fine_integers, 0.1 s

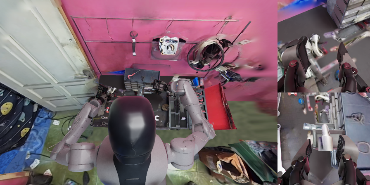R 476 -144 245, 24 82 -51, 97 -19 15, 48. L 496 193 145, 76 -46 -47, -51 -86 0, 50. Camera -20 -27 1283, 41 -2 -91, -3 -100 0
47581,-14392,24517,-17556,-15751,-11391,4763,49591,19291,14478,23846,-6560,14391,5025

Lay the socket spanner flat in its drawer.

47884,-14277,23505,-17557,-15758,-11395,4690,49597,19296,14485,23855,-6571,14385,4994
